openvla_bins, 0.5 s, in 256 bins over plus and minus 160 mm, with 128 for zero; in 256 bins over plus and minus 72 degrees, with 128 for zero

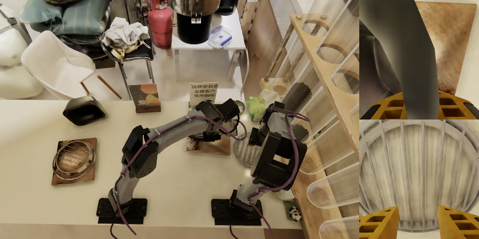R 342 118 913, 1 53 85, 93 31 -21, 36. L 133 56 872, 14 26 96, 2 96 -26, 12. Camera 905, -2 -52 -86

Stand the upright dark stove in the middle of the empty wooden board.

128 128 127 128 128 128 100 124 147 143 122 124 131 0
